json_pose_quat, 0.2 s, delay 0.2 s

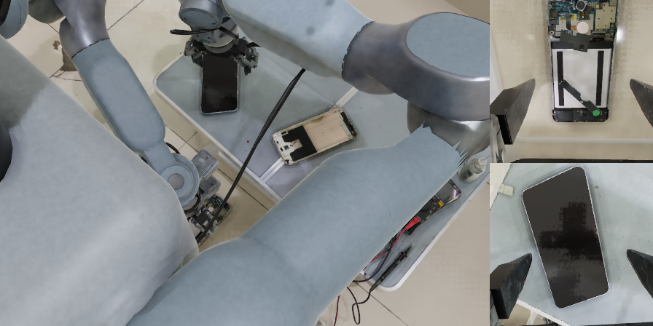R 393 133 314, 14 8 -99, 50 -87 0, 87. L 179 37 54, 7 0 -100, 1 -100 0, 83. Camera 33 -239 1126, 28 24 -93, 66 -75 0
{"right": {"position": [0.393, 0.133, 0.314], "rotation": [0.022, -0.963, -0.257, -0.076], "gripper": 0.087}, "left": {"position": [0.179, 0.037, 0.054], "rotation": [0.001, -0.999, -0.005, -0.034], "gripper": 0.083}}

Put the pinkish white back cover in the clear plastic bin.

{"right": {"position": [0.396, 0.083, 0.318], "rotation": [0.016, -0.988, -0.139, -0.066], "gripper": 0.091}, "left": {"position": [0.180, 0.043, 0.107], "rotation": [-0.001, -0.999, -0.002, -0.034], "gripper": 0.085}}
